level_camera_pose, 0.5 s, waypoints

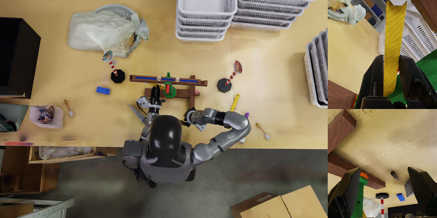R 100 1246 237, -34 92 22, -59 -3 -81, 59. L -38 1184 369, 8 0 100, 68 -73 -6, 18. Camera 1340, 0 98 22, 100 0 0
R525811309466592522441497419059 L491796342508500600568427494018

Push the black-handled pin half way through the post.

R520814309470594516450498414060 L491796342508500600568427494000
